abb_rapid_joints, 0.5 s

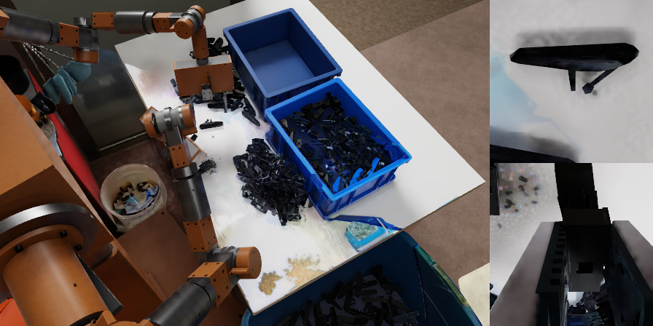R joints 138 -105 -139 -93 23 106 -125, 354 89 123, 34 30 -89, -19 95 25, 13. L joints -133 -77 145 -87 -56 95 64, 495 183 69, -12 -23 -97, -87 49 -1, 88. Camera 113 -465 988, 32 40 -86, 78 -63 0
T_ROB_R: MoveAbsJ [137.7,-104.8,-138.5,-93.1,22.7,106.1,-125.0], vmax, fine, tool0;
T_ROB_R: g_MoveTo 13.3;
T_ROB_L: MoveAbsJ [-133.1,-76.9,145.3,-86.6,-55.8,95.2,63.9], vmax, fine, tool0;
T_ROB_L: g_MoveTo 88.0;

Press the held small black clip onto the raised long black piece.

T_ROB_R: MoveAbsJ [139.7,-106.3,-142.8,-86.5,23.4,102.9,-130.7], vmax, fine, tool0;
T_ROB_R: g_MoveTo 6.6;
T_ROB_L: MoveAbsJ [-132.1,-77.2,144.0,-86.7,-54.8,96.2,64.4], vmax, fine, tool0;
T_ROB_L: g_MoveTo 87.3;
